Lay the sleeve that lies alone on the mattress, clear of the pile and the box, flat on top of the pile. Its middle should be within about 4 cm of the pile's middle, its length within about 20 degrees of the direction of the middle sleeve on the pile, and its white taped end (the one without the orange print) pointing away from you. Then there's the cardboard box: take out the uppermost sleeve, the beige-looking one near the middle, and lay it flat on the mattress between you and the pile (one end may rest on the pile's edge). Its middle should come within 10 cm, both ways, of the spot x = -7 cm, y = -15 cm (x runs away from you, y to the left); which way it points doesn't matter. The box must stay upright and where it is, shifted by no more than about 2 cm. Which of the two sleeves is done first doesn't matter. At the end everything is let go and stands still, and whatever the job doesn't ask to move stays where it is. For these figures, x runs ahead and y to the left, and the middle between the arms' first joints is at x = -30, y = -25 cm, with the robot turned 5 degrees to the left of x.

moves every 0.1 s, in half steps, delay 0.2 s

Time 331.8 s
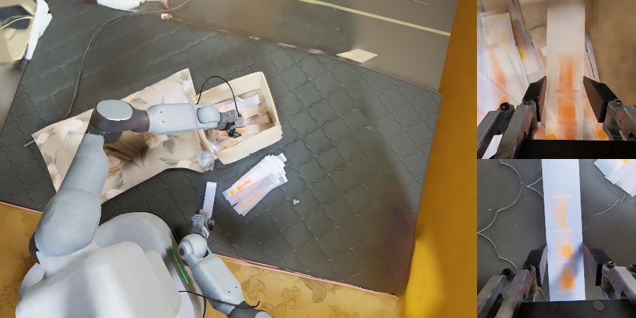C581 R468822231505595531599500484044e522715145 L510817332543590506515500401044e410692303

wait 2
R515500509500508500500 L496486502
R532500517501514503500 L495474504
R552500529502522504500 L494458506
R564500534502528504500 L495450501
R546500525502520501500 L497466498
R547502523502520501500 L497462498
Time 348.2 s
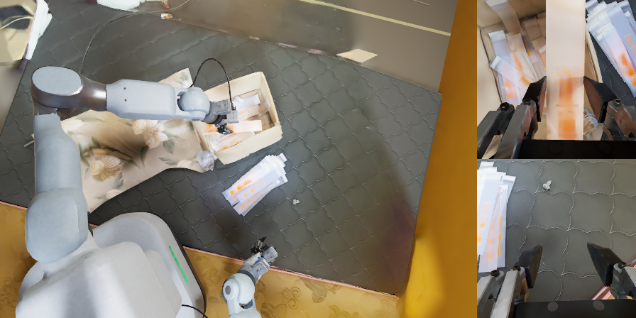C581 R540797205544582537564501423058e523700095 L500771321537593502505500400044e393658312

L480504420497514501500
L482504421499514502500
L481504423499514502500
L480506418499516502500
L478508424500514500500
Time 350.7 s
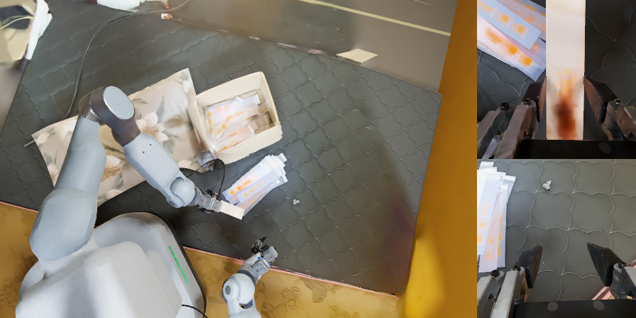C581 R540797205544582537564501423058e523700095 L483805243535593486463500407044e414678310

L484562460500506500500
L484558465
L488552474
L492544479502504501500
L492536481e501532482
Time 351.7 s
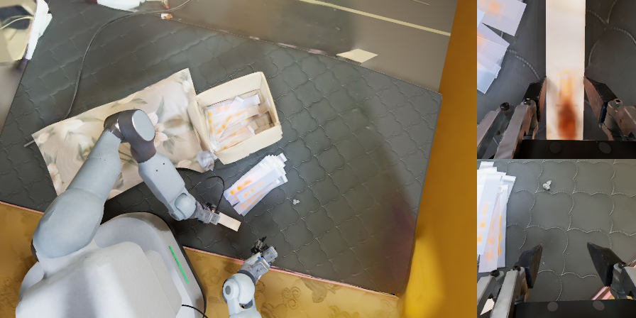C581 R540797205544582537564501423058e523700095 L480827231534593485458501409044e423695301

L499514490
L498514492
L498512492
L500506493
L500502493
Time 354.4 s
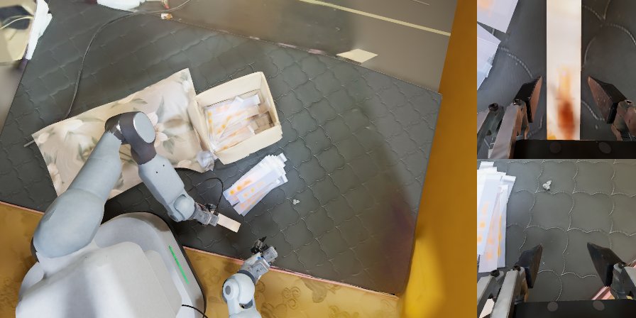C581 R540797205544582537564501423058e523700095 L478826230534593485458500409057e422695301

L472420509
L475430506e445458521
L481442505e451466515
L490468501
L498488499
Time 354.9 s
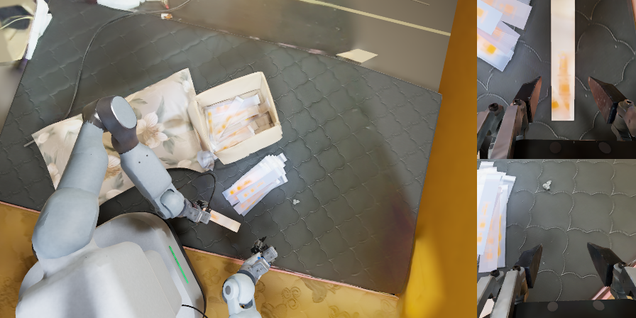C581 R540797205544582537564501423058e523700095 L471809233534593485457501410057e412684307

hold
hold
hold
hold
hold
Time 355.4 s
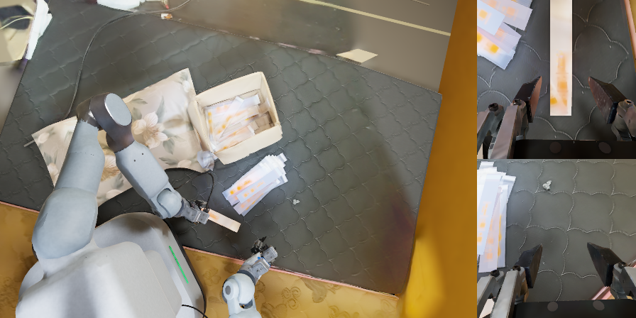C581 R540797205544582537564501423058e523700095 L470807233534593484457500409057e409682308

hold
hold
hold
hold
hold
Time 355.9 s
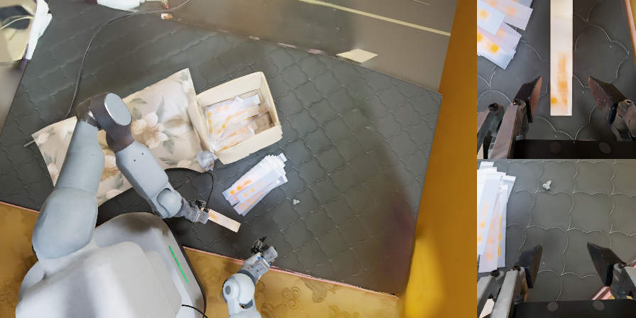C581 R540797205544582537564501423058e523700095 L470807233534593484458500409057e409682308

hold
hold
hold
hold
hold
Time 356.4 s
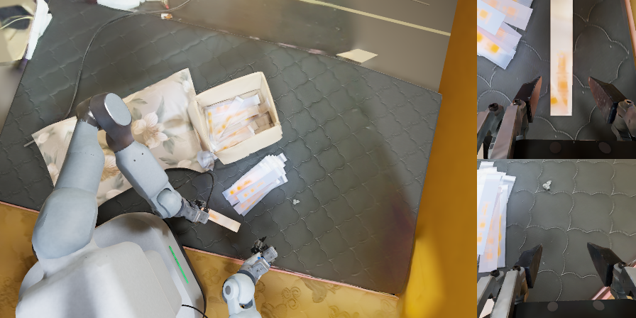C581 R540797205544582537564501423058e523700095 L470807233534593484458500409057e409682308

done
